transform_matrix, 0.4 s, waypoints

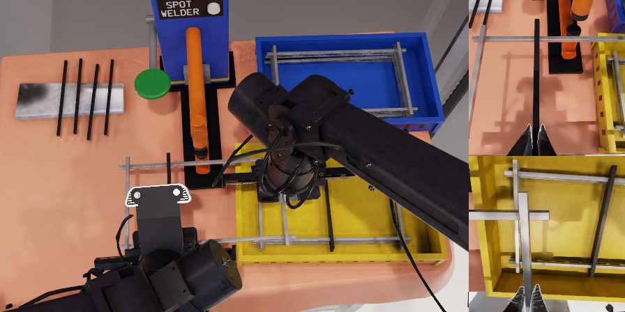R 272 -96 120, 0 1 -100, -1 -100 -1, 5. L 230 62 135, 71 -1 -71, -1 -100 1, 5. Camera 1 -3 868, 41 -4 -91, -8 -100 1
right matrix: 1.000 -0.014 0.002 0.272 -0.014 -1.000 0.008 -0.096 0.002 -0.008 -1.000 0.120; gripper: 0.005
left matrix: 0.708 -0.006 0.706 0.230 0.005 -1.000 -0.013 0.062 0.706 0.012 -0.708 0.135; gripper: 0.005

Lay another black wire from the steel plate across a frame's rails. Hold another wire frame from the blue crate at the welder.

right matrix: 1.000 -0.006 -0.003 0.285 -0.006 -1.000 0.003 -0.095 -0.003 -0.003 -1.000 0.120; gripper: 0.000
left matrix: 0.705 -0.003 0.709 0.238 0.007 -1.000 -0.012 0.051 0.709 0.014 -0.705 0.129; gripper: 0.000
